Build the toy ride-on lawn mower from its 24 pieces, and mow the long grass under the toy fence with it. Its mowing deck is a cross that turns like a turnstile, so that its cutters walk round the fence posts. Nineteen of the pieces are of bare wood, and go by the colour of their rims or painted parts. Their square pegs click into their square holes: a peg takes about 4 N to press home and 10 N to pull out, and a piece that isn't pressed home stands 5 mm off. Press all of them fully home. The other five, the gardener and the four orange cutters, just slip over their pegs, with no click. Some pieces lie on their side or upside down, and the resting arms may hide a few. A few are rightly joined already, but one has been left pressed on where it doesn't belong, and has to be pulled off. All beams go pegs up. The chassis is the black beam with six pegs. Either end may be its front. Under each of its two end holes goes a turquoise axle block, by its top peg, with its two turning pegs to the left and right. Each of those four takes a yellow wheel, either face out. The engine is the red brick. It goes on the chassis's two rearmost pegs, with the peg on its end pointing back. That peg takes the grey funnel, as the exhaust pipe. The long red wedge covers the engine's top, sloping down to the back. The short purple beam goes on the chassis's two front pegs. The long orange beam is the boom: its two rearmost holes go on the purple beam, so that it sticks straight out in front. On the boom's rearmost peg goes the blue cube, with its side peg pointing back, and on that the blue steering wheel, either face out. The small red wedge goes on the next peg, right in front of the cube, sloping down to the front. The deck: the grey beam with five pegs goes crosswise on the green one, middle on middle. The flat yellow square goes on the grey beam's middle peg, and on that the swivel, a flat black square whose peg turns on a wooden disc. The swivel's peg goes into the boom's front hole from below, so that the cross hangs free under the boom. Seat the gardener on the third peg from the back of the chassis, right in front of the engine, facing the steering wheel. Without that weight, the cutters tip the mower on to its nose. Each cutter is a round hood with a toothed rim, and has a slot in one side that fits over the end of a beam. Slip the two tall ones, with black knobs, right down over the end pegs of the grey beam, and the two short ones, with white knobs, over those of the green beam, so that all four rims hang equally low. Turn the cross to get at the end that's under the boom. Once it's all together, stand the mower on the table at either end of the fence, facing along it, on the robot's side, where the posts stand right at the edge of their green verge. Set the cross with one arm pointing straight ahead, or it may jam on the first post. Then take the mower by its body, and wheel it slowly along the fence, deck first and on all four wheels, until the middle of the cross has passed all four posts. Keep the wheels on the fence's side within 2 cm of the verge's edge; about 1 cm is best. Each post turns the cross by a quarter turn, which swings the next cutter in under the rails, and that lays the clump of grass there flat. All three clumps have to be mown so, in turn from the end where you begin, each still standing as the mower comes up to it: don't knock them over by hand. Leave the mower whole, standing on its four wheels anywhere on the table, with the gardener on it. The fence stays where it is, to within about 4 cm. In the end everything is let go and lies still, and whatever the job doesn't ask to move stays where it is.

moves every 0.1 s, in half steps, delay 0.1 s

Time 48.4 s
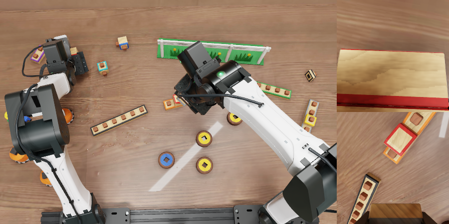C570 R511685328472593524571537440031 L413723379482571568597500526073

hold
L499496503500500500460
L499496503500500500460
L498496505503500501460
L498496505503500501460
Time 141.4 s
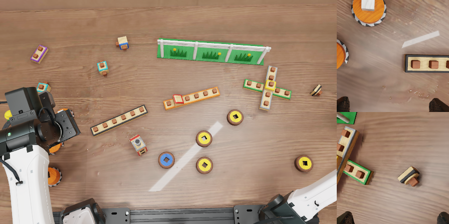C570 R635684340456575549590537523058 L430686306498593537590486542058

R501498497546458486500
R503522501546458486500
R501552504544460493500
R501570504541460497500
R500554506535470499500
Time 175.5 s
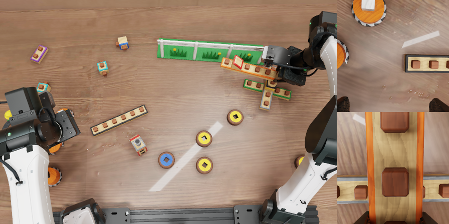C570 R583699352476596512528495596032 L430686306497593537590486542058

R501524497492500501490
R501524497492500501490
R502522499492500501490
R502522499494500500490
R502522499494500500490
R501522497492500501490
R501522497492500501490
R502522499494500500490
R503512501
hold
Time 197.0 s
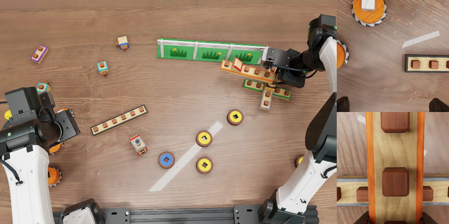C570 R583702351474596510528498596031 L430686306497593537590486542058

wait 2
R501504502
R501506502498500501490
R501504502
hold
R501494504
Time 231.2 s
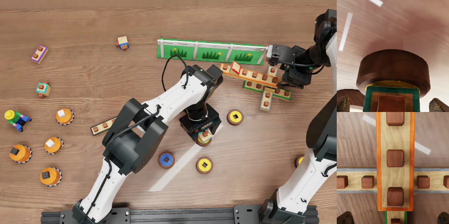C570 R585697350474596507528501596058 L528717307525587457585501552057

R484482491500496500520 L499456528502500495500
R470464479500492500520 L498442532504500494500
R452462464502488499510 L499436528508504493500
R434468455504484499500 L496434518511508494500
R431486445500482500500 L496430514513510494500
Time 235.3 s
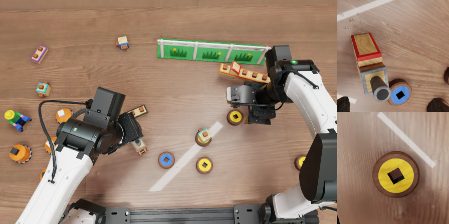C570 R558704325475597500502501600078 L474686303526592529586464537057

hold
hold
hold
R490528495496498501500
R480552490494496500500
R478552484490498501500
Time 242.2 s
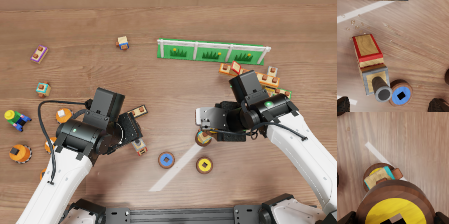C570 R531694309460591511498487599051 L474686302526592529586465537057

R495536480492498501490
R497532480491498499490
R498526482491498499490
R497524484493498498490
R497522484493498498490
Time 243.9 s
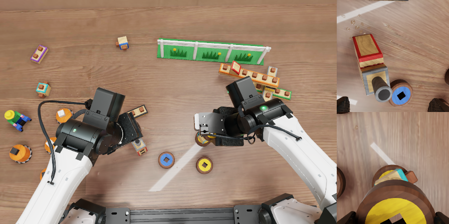C570 R530699307459591508497490599051 L474686302526592529586465537057

R481498513
R486492515
R491492516504500499490
R493494517502500499490
R493492517
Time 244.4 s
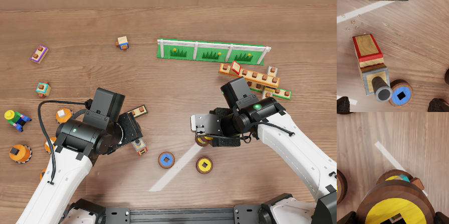C570 R529702306460592504494494600051 L474686302526592529586465537057

R495494516502500499490
R495494516502500499490
R493494517
R494488519
R494484519
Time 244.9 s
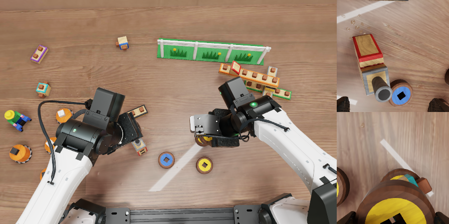C570 R529704306462592501494497600051 L474686302526592529586465537057

R494484519
R494484519
R494484519
R496486514
R497490510
R499496504
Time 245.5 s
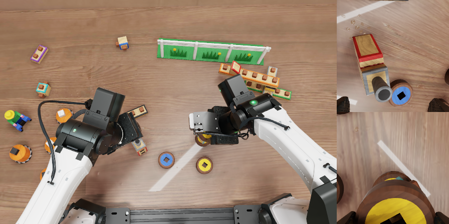C570 R528703308461592503494495600051 L474686302526592529586465537057

R501496504
hold
hold
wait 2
R502504499497500497490
R501508497
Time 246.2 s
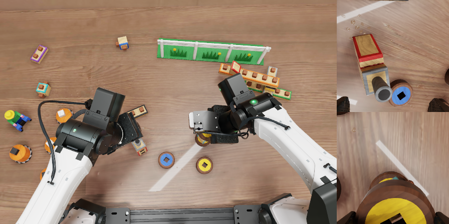C570 R528702308461592504494494600051 L474686302526592529586465537057

R502514495494500496490
R504518492492500496490
R503518490492500496490
R501518491492500496490
R503514490494502496490
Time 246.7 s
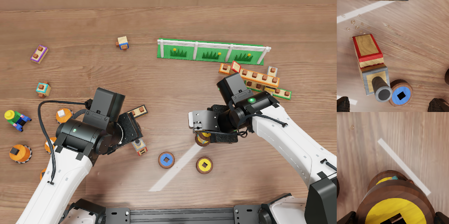C570 R528704308462593502494496600051 L474686302526592529586465537057

R505512490494502496490
R501512491494502496490
R499512492494502496490
R496512493494502496490
R494512494494502496490
R494512494494504496490
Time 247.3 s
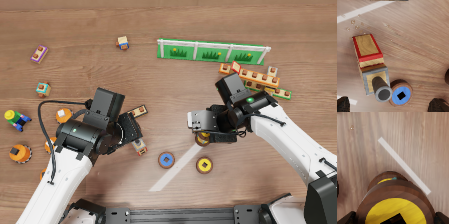C570 R527704309463593502494495600051 L474686302526592529586465537057

R494512494495504498490
R494512494495504498490
R494512496495502498490
R498512494493502492490
R502512495493502485490
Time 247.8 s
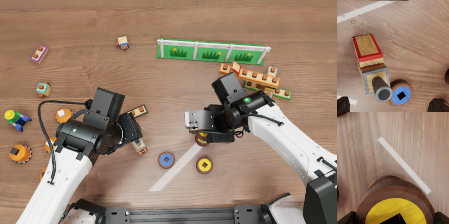C570 R526704309464593502494496600051 L474686302526592529586465537057

R506512492491502480490
R510512492490504478490
R509512495492504484490
R509510497496504489490
R509510497497504492490
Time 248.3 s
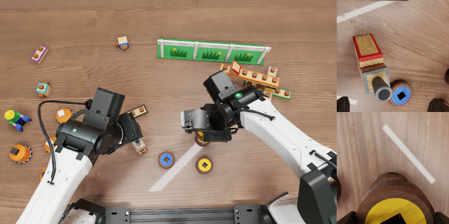C570 R526704309472596499493499600051 L474686302526592529586465537057

R509510495497504492490
R509510495496504493490
R507510496496504495490
R507508496496502495490
R506508494
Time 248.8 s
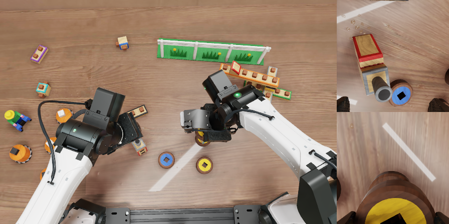C570 R526704309473596499494499600051 L474686302526592529586465537057

R507508496
R506508494
R507508496
R507508496
R505500496
R503492497499500498490
R502486499
R496480501
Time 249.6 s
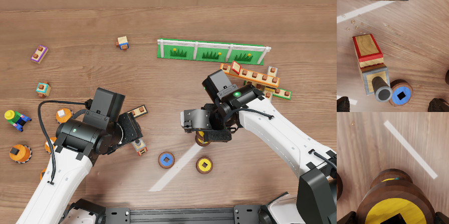C570 R527704308475597498495501600051 L474686302526592529586465537057

R499476504506500511490
R498472511513500519490
R501470508515500525490
R501472502512498523490
R503472497513496527490
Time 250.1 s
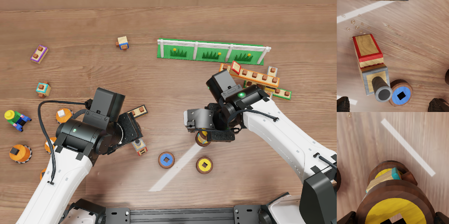C570 R529703309474597502497498600051 L474686302526592529586465537058

R504470499515496533490
R501472497514496529490
R492474496510494522490
R487480494506492517490
R490482495505494515490
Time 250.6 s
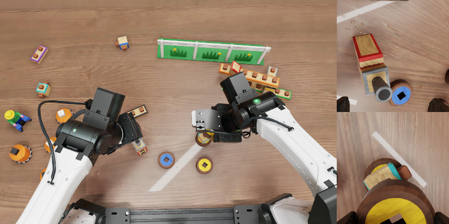C570 R531701309466594506497492600051 L474686302526592529586465537058

R490484497505496515490
R490484497505496513490
R491484499504496511490
R494490500503498508490
R498496501
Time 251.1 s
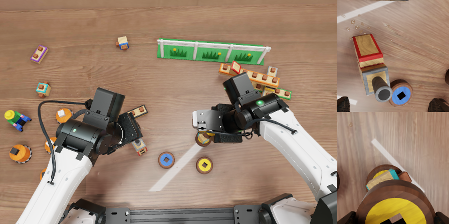C570 R530699309461592507496490599051 L474686302526592529586465537058

hold
hold
hold
hold
R493500498
R484500497
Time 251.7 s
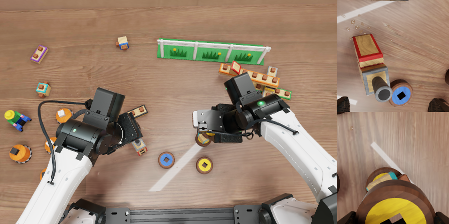C570 R530699309459591507496490599051 L474686302526592529586465537058

R486500496
R490506495497500497490
R494514496494500496490
R497516497494500496490
R496520495492500494490
R496526495490500495490
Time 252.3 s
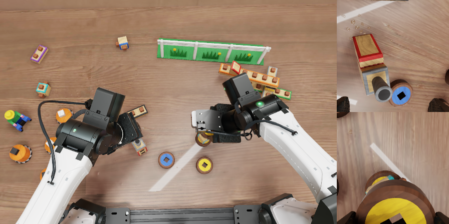C570 R529699309459591507496490599051 L474686302526592529586465537058

R496526495490500495490
R496520495492500494490
R496516495494500496490
R496514495494500496490
R496514495494500496490
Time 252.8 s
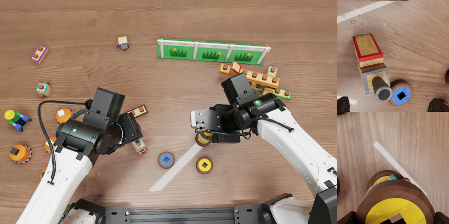C570 R529701309460592505496492600051 L474686302526592529586465537058

R496514495494500496490
R497510497
R500504500
hold
hold
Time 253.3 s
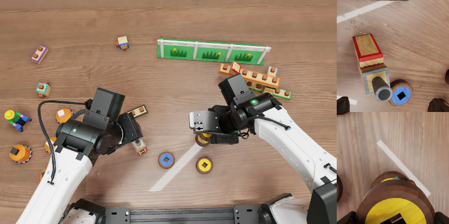C570 R528703308461592503496495600051 L474686302526592529586465537058

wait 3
R500502500
R499504498497500499490
R499508498
R499512498495500498490
R502510499
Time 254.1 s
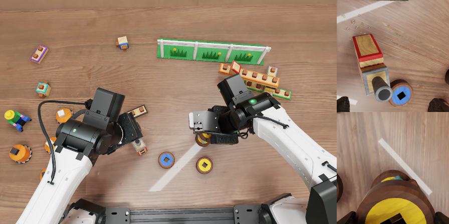C570 R528704308463593502496497600051 L474686302526592529586465537058

R502510499496500499490
R502508499
R504508499499502498490
R499508498
R497508499
R496508499
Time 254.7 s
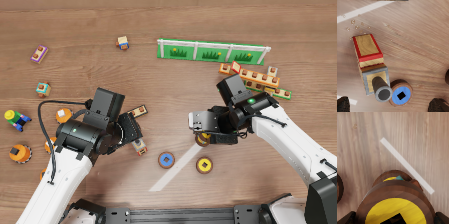C570 R528704307463593501496497600051 L474686302526592529586465537058

R494508500
R492508503
R492508503
R493504504
R492498507
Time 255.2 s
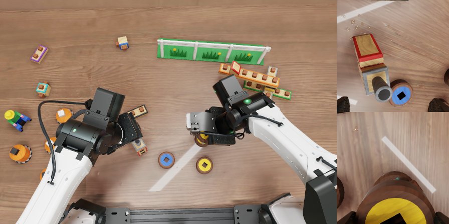C570 R527705307464593500496498600051 L474686302526592529586465537058

R493498504499500496490
R496496506499500490490
R499496504497500484490
R504496505498500482490
R504496507500502487490
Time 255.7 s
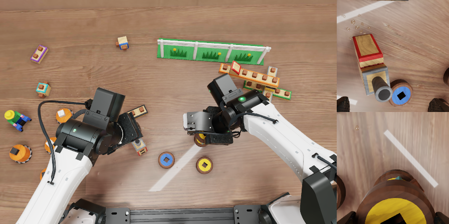C570 R526705307471596498495501600051 L474686302526592529586465537058

R503496509502502493490
R503496508
R503496508
R503496508
R502496506
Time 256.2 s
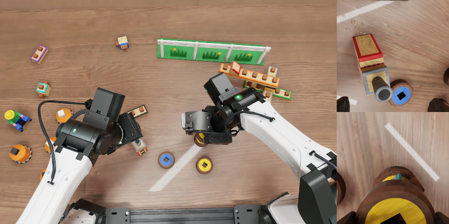C570 R527706307473596498496501600051 L474686302526592529586465537058

R502496506
R499498504
R499498504
hold
hold
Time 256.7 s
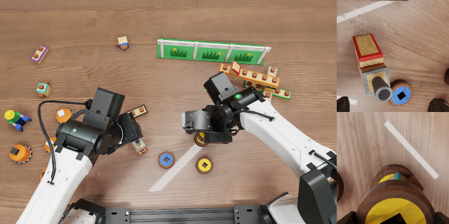C570 R527705308474597498496501600051 L474686302526592529586465537058

hold
R500510500499500498490
R504524499
R512532492496500493490
R520540485492500488490
R528550476489502485490
R537558471487502481490
R533550474490502482490
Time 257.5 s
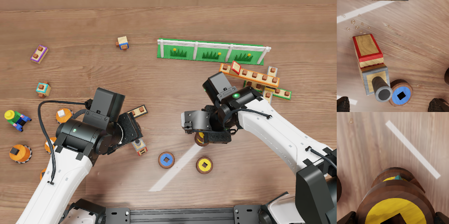C570 R527707308474597497496502600051 L474686302526592529586465537058

R533550472490502482490
R533550474490502482490
R525538479492500488490
R516526486496500493490
R509516490499500496490
R502506495502500499490
R502506495
R502508495
R504508494
R504508494
R504508494
R505508496
R504508494
R504508494
R504506494
R504506494
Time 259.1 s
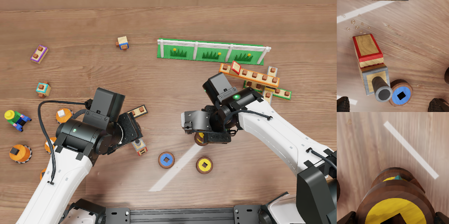C570 R527707308474597499497500600051 L474686302526592529586465537058

R504506494
R504506494
R504506494
R504506494
R504504499
R503500501498500501490
R503500501498500501528
R503500501498500501528
R503500501498500501522
hold
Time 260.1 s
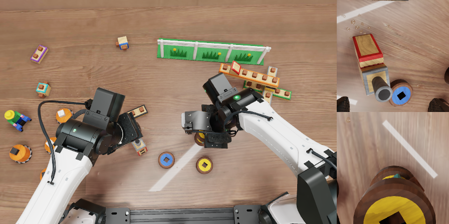C570 R527707308475597499497500600078 L474686302526592529586465537058

hold
hold
hold
hold
R501478508501502504500
R501460516506502504500
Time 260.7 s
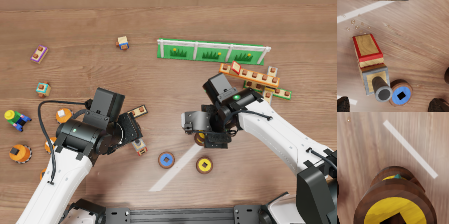C570 R527707308475597498496501600078 L474686302526592529586465537058

R502440518508502506500
R500426519513502506500
R517424518512510504500
R530426519513520502500
R549436532517532501500 L529500511490504497520
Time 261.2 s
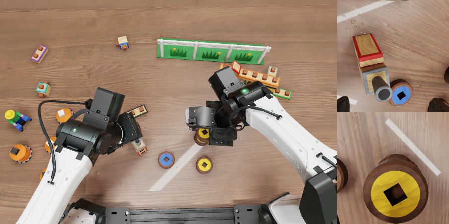C570 R531699309475597499501502600078 L474686302526592529586465537058

R562444540519542500500 L558500521480508492520
R548456534516534499500 L552496522483506493510
R546464529514532497500 L563490525482504489500
R549468528514534497500 L575484527479504488500
R555468530514536497500 L582486531477506487500
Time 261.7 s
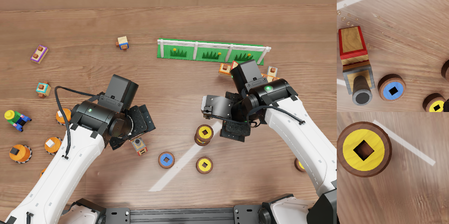C570 R541694314476597510522496597078 L483687307527595515587469538078

R558468527514536497500 L587490525472504486500
R559472524514536497500 L592488522470504487500
R558474522514536497500 L592488522473504488500
R558474521516536497500 L594490521471502489500
R561478519513538495500 L597490518471502489500
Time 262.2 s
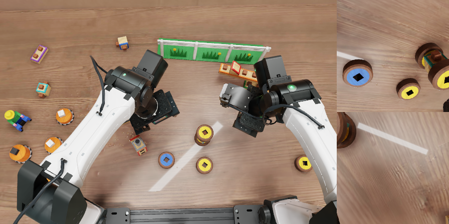C570 R552690319480596520543490590078 L498687312531595495587474541078

R560482515511536496500 L595492518471500491500
R564484514511538496500 L595500512468500492500
R565482512513538495500 L592504511468498492500
R560482509511536496500 L585508509470496493500
R556482509511534494500 L563518504475492494500
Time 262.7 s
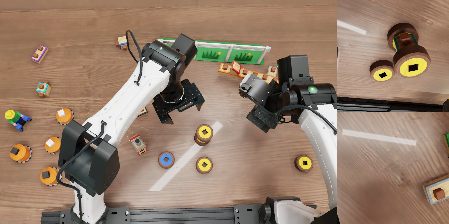C570 R564687322487595529562485577078 L514688315532591475588481544078

R549486507509530495500 L543522502477490495500
R544484506509528495500 L529524499480490496500
R540484505509524497500 L523522500484492497500
R529486505509518497500 L519514500488494496500
R518488502509512497500 L519512500492496496500
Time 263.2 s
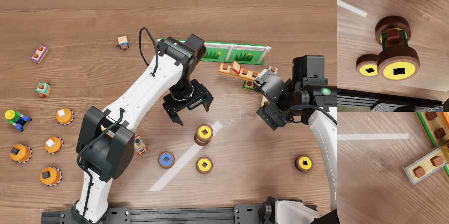C570 R572686323492594533572482567078 L518692315534588468586486550078

R510490499507508496500 L520514497494496496500
R509492497505508496500 L520518495495498498500
R508492499505506496500 L520522489493498498500
R508492499505506496500 L518528483491500499500
R506492500504504499500 L513526483490500501500
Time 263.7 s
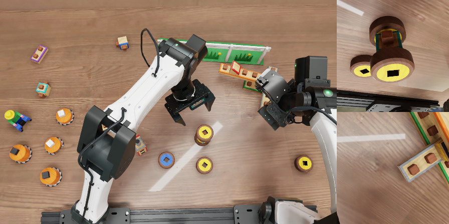C570 R572686324494593535573480565078 L520693315535588468585484551078

R504496499 L512520485490500501500
L511518488492498501500
L511518490492498501500
L509518490492500501500
L509516490492500501500
